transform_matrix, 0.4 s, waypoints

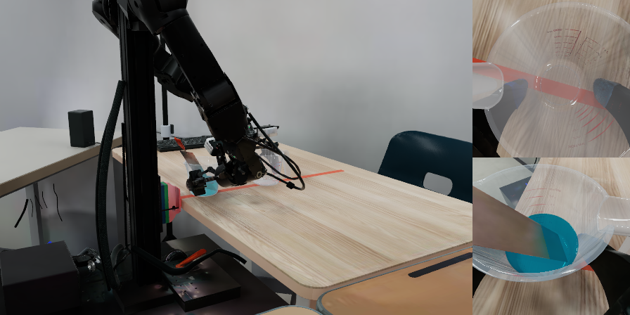R 159 5 29, -17 91 -37, 98 18 0, 82. L 346 -7 26, 16 -60 -79, -96 -28 1, 81. Camera -338 -1091 387, 46 85 -24, 88 -48 0
right matrix: -0.073 0.983 -0.168 0.159 0.367 0.183 0.912 0.005 0.927 0.005 -0.374 0.029; gripper: 0.082
left matrix: 0.221 -0.961 0.165 0.346 -0.754 -0.275 -0.597 -0.007 0.619 0.007 -0.785 0.026; gripper: 0.081

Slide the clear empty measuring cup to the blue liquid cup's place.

right matrix: -0.070 0.983 -0.171 0.159 0.371 0.185 0.910 0.003 0.926 0.000 -0.377 0.029; gripper: 0.092
left matrix: 0.220 -0.961 0.165 0.345 -0.754 -0.275 -0.597 -0.006 0.619 0.007 -0.785 0.026; gripper: 0.092
